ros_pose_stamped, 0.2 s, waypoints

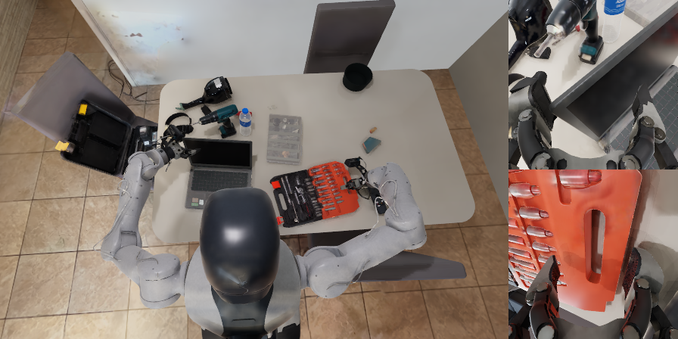R 357 -515 22, 7 35 -94, 22 -92 -32, 79. L 558 226 192, 59 -69 -42, -76 -65 0, 91. Camera 55 -39 1241, 32 -1 -95, -5 -100 -1
right_pose: {position: {x: 0.3574, y: -0.5154, z: 0.0222}, orientation: {x: -0.978, y: -0.103, z: -0.052, w: 0.171}}
right_gripper: {position: 0.0794}
left_pose: {position: {x: 0.5584, y: 0.2263, z: 0.1923}, orientation: {x: 0.765, y: -0.352, z: 0.490, w: 0.225}}
left_gripper: {position: 0.0911}

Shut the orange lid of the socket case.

right_pose: {position: {x: 0.3548, y: -0.5062, z: 0.0222}, orientation: {x: -0.978, y: -0.103, z: -0.051, w: 0.172}}
right_gripper: {position: 0.0800}
left_pose: {position: {x: 0.5270, y: 0.2208, z: 0.2007}, orientation: {x: 0.769, y: -0.359, z: 0.479, w: 0.223}}
left_gripper: {position: 0.0901}
